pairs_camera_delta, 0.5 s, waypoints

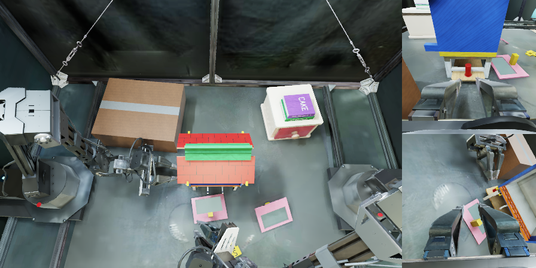R -7 254 664, -59 -34 73, 36 -92 -14, 21. L -79 124 774, 96 13 26, -1 90 -44, 21. Camera 792, -1 -42 -91

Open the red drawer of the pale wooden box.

R: position x=+142 y=-32 z=-25 rotation rx=-5.4 ry=+1.2 rz=+19.6 grip=+15 | L: position x=-10 y=-5 z=-4 rotation rx=+0.0 ry=+0.4 rz=-0.6 grip=+1
